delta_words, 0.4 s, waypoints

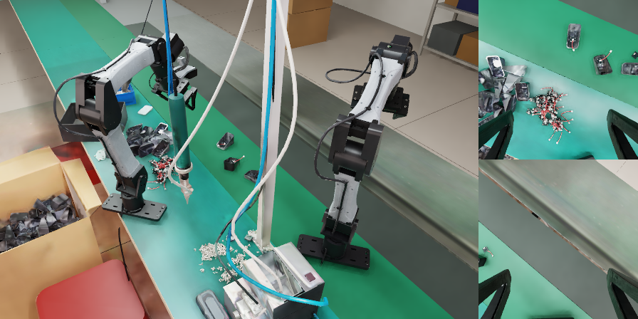R 392 553 941, 15 87 48, 95 1 -31, 98. L -193 622 1118, 23 91 34, 83 0 -56, 98. Camera 882, 0 61 79, 100 0 0

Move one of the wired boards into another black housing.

L right 138 down 74 near 19 tipaway 1 cw 22
